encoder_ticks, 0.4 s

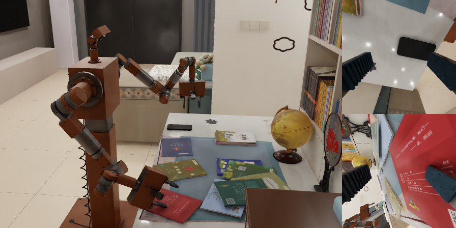R joints 124 -98 -11 -111 26 124 -1, 431 -458 54, 72 44 -53, -45 -29 -85, 88. L joints -134 -68 115 -111 -51 136 29, 468 411 153, 1 0 -100, -97 -26 -1, 88. Torso joints 65. Base. Head 0 52. Camera 586 -1723 877, -11 93 -34, 99 12 0
3456,934,1920,789,2339,3457,2032,88,523,1270,3357,782,1472,3598,2373,88,65,0,0,2048,2048,2640

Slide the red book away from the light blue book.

3437,933,1940,760,2363,3483,2030,88,523,1270,3357,782,1472,3598,2373,88,65,0,0,2050,2048,2638
